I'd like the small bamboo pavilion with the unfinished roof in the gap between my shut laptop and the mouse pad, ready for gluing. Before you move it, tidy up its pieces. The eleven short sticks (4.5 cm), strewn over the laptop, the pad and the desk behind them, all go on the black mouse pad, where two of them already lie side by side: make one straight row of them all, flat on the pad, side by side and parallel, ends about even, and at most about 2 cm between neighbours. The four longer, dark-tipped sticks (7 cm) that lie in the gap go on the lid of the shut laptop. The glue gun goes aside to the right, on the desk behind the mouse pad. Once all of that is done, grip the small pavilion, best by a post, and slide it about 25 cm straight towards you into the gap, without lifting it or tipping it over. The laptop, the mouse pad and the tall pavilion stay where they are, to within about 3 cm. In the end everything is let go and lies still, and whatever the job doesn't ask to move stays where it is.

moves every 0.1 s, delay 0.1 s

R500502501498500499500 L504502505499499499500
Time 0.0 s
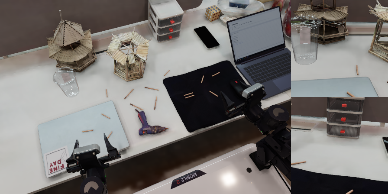C558 R578677373454504588588493547088 L452678324474506596596494526088

R500504503497499497500 L509504510498498497500
R500508505492498494486 L517506523497493493485
R499510507489496492486 L523507532496489489485
R498515509484494487473 L530504542496483484472
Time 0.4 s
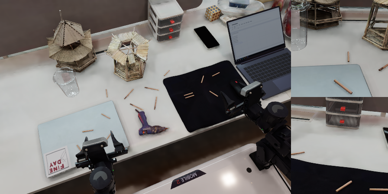C558 R578680375454514588588493548079 L459684330474518595596493527079

R498519510480493484480 L534501549497480480479
R498520511476492481467 L537506552495478476467
R498522511474491479476 L538512550493478474477
R499524510472491478476 L539519547489478474477
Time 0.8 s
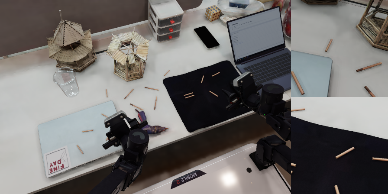C558 R578687380455551573581490558035 L477687352460538583582474551035

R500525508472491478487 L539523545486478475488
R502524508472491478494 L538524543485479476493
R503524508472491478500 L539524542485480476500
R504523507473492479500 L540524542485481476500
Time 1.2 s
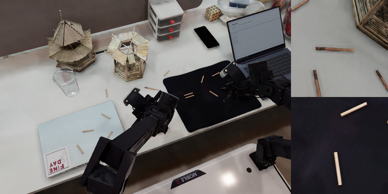C558 R578696385467584544572492569023 L494695372457564564556463574023

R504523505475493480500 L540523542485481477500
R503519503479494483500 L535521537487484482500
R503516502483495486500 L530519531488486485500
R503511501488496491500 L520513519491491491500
